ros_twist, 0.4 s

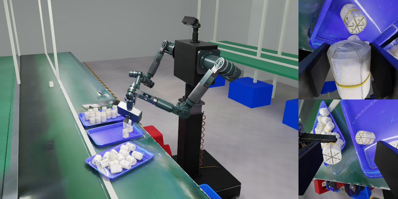R 479 0 183, 48 57 -67, -17 -69 -71, 57. L 509 105 136, -13 -54 -83, 70 -64 31, 40. Camera 950 1675 884, -32 -88 -34, -94 35 0

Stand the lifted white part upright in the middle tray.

right_twist: {linear: {x: 0.001, y: -0.001, z: -0.001}, angular: {x: -0.01, y: 0.01, z: 0.00}}
right_gripper: {position: 0.057}
left_twist: {linear: {x: -0.012, y: -0.110, z: -0.002}, angular: {x: -0.20, y: 0.83, z: 0.93}}
left_gripper: {position: 0.028}
